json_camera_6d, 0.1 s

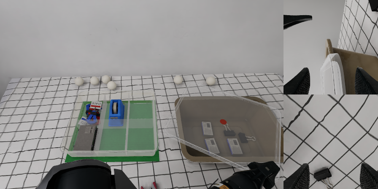R 511 140 425, 3 68 73, 74 48 -48, 50. L 299 189 425, 90 -21 39, -11 74 67, 44. Camera 546, -3 -69 -73
{"right": {"position": [0.511, 0.140, 0.425], "rotation": [0.672, -0.553, 0.492, 0.740, 0.476, -0.476], "gripper": 0.050}, "left": {"position": [0.299, 0.189, 0.425], "rotation": [0.430, 0.643, -0.634, -0.115, 0.735, 0.668], "gripper": 0.044}}

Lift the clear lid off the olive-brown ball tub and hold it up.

{"right": {"position": [0.512, 0.140, 0.425], "rotation": [0.672, -0.554, 0.491, 0.740, 0.476, -0.476], "gripper": 0.050}, "left": {"position": [0.303, 0.192, 0.430], "rotation": [0.431, 0.645, -0.631, -0.136, 0.738, 0.661], "gripper": 0.000}}
